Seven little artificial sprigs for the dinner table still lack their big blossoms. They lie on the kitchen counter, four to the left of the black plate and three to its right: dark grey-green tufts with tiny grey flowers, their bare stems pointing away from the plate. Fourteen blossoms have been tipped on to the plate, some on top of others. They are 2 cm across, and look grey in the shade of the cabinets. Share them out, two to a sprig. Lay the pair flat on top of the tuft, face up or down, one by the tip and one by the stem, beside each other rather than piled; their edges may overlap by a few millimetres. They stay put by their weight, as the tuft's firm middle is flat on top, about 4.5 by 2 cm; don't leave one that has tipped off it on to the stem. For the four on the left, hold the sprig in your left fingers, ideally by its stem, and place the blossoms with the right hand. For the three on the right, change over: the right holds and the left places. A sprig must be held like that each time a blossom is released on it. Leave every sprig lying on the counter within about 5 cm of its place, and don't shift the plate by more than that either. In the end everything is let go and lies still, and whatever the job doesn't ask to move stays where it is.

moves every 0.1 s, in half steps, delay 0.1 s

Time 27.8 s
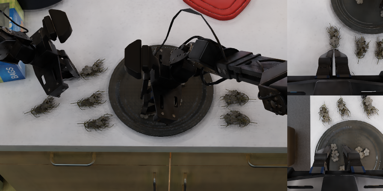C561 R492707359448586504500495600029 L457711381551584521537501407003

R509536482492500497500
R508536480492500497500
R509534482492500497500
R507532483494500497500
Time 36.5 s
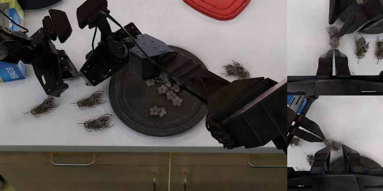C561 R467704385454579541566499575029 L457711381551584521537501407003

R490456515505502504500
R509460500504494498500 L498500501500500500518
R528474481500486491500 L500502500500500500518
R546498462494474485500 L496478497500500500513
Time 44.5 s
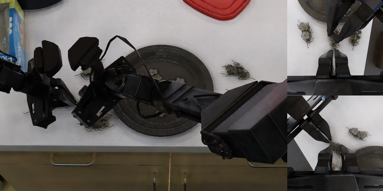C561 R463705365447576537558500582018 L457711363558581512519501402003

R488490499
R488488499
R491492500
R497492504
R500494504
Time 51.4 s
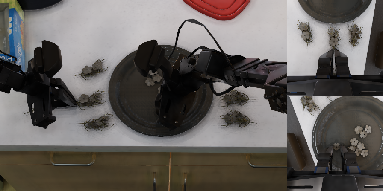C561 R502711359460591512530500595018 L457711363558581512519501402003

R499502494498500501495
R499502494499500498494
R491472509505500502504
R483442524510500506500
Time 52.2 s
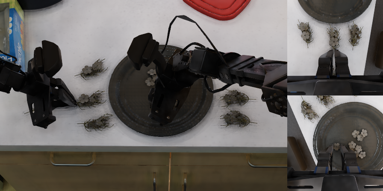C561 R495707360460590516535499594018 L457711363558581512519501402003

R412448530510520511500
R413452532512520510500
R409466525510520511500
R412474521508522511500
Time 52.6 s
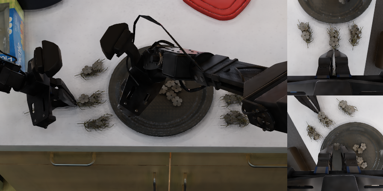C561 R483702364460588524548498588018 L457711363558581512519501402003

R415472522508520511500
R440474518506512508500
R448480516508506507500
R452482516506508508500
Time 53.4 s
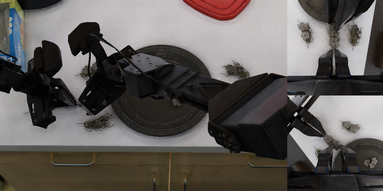C561 R468703366459586531560500580018 L457711363558581512519501402003

R484486508505500504500
R487492505
R488492504
R488490504504500503500
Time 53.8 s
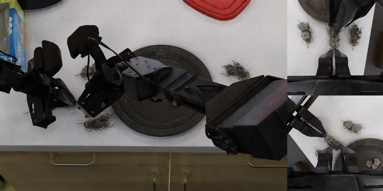C561 R468705366459585531560500580018 L457711363558581512519501402003

R489490506
R488488502
R486484503
R487482505
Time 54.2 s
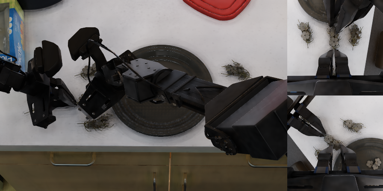C561 R469706366459586531561500580018 L457711363558581512519501402003

R487484505
R485482506
R487482505
R487482505
R489484506
R491486505
R495486507
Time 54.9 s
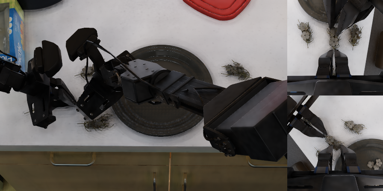C561 R468705365458585532560500580018 L457711363558581512519501402003

R497490504
R498490505
R500490504
R499492503
R500496500
R499492503
R499494503
hold
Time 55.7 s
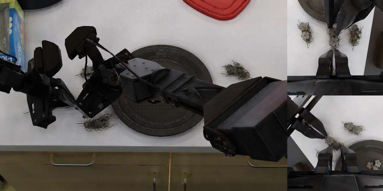C561 R467704366458585532560500580018 L457711363558581512519501402003

hold
hold
hold
R503504501
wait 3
R501498502500500500514
R503502501500500500511
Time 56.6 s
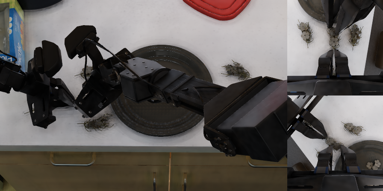C561 R467704366458585532560500580022 L457711363558581512519501402003

R499500498500498500507
hold
hold
hold
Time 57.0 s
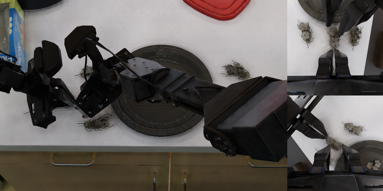C561 R467704366458585532560500580029 L457711363558581512519501402003

R493476508504500503500
R488454515507500505500
R518460513504506503500 L498500501500500500518
R554480503498512496500 L500500500500500500518
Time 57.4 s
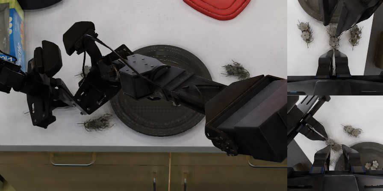C561 R466699367456583534560499580029 L457711363558581512519501402007

R554500499495512496500 L500500500500500500513
R566512497495512494500 L497486499
R575518492493514495500 L497470499
R583520490492518493500 L495456503
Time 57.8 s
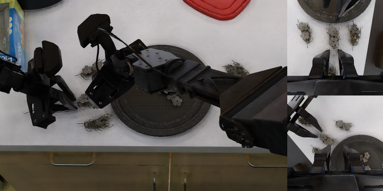C561 R476699367461585535565499576029 L457711362557581511518500402019

R588524492492520493500 L499458498502504495500
R590524491492520493500 L503466489503506489500
R588528488492518493500 L508474480505508488500
R587530486492518493500 L509482477505508484500
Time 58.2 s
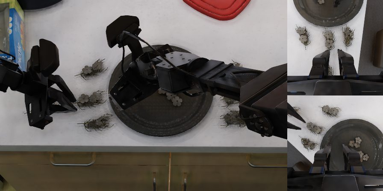C561 R491701367468588536574499568029 L458706359561579508514500401019

R586532484492518493500 L508488476504508482500
R578528486493518495500 L508492476504508482500
R559524487493514495500 L504496482502504487500
R548526488494510497500 L504506482501504488500
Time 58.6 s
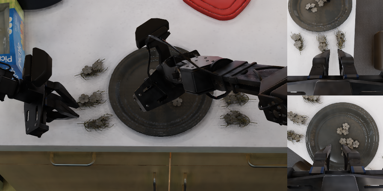C561 R503704367474590536580499560029 L460704355568573507508502400019

R543526487494508497500 L505512479498504488500
R540526486494508497500 L502518478498502488500
R536524488494508497500 L501516481497500490500
R530524489495506496500 L500514487498500492500
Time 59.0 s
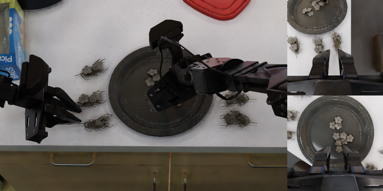C561 R508706366476590536583499556029 L461706352573568505505503400019

R520526487496504497500 L497516490
R513528486 L497518495
R512532485 L495522496
R511538483494500497500 L495522498
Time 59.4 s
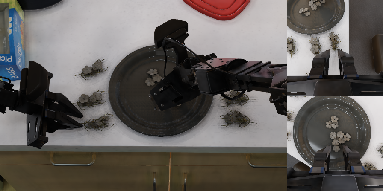C561 R509706367476590537583499555029 L462708351574567504504502400019

R512542480494500497500 L494520501
R514544479493500495500 L494514505
R511536483494500497500 L494508505
R510534481494500497500 L494506505
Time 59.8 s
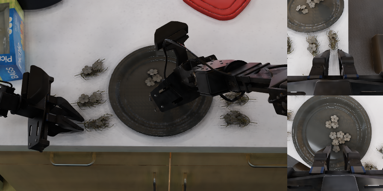C561 R509707367477590537583499555029 L462710350574567504504501400019

R510530484494500497500 L494506505
R512532485494500497500 L494506505
R511532483492502497500 L493506504
R509524486 L495502503
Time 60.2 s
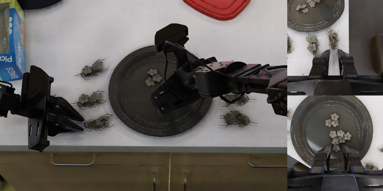C561 R510710366477591536583499555029 L461711351574567504504501400019

R506514490
R504508495
R503504496
R503504496
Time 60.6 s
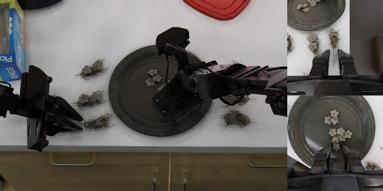C561 R510711365478591535583499555029 L461711351574567504505501400019

R504504498
R502504495
R503504496
R504504498
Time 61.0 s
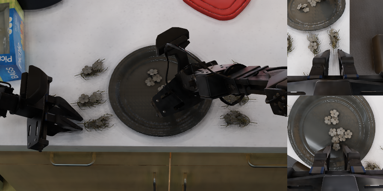C561 R510711365478591535583499555029 L461711351574567504505501400019

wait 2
R501504497
R504502498
R501504497
R501504497500500500483 L500500500500500500481
R501502497500500500483 L500500500500500500481
R498502496500498500490 L500500500498500501492
R496504493499498498494
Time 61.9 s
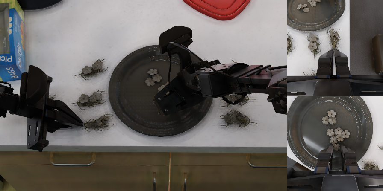C561 R512711366478591535584499554018 L461711351574567504505501400003

R495502494499498498494
R495502494500500500494
R488476511504500503504
R481448524510500506500
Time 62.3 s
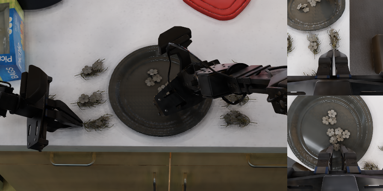C561 R512711366478591535584499555018 L461711351574567504505501400003

R481444524510500506500
R453440513511494508500
R428436500510488506500
R422442493510488506500
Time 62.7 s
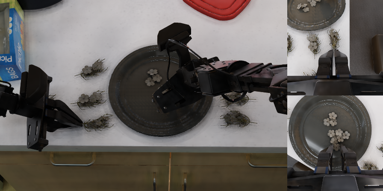C561 R509708365477591535583499556018 L461711351574567504505501400003

R411446490510486506500
R407446495511488508500
R401444496511486508500
R397444493511486508500
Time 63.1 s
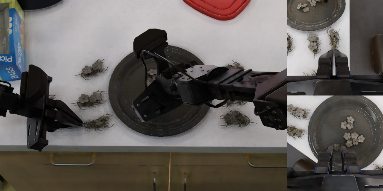C561 R497705361474590534579499562018 L461711351574567504505501400003

R393450490511486508500
R393452490511486508500
R396462487509486509500
R401470484508486507500
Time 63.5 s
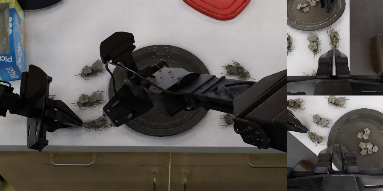C561 R482701357469589535574499568018 L461711351574567504505501400003

R407474486508488507500
R426474492506492508500
R437482492505492506500
R444486497505494506500
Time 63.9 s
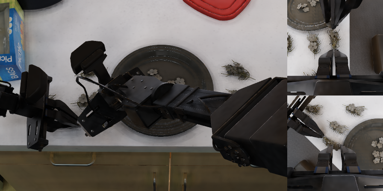C561 R472702354467588534570499572018 L461711351574567504505501400003

R449488497505496506500
R451488496505496506500
R457482500505496506500
R469484501505496504500
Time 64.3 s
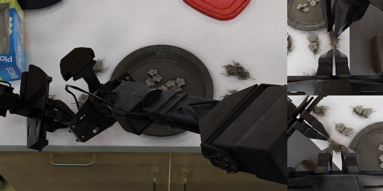C561 R468704352466588533568499573018 L461711351574567504505501400003

R477484503505498504500
R480488501
R480488501
R483490502503500505500
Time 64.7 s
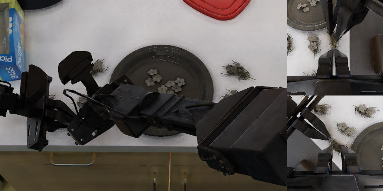C561 R468706352466588533568499573018 L461711351574567504505501400003

R482490500
R483490498
R482486500
R484488499
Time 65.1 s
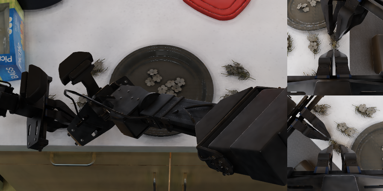C561 R468706352466588533569499573018 L461711351574567504505501400003

R484490499
R484488499
R484488499
R487490500
R489490501
R494490505
R497492506
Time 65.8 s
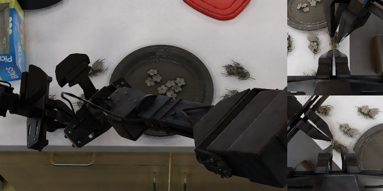C561 R466705351465588533568499573018 L461711351574567504505501400003

R498492505
R499496503
R500494504
R502496504
R502496504
R499496503
R501496502
R504498503
R501496502
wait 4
R498496501
R497496499
R500498500500500500514
R500498500500500500511
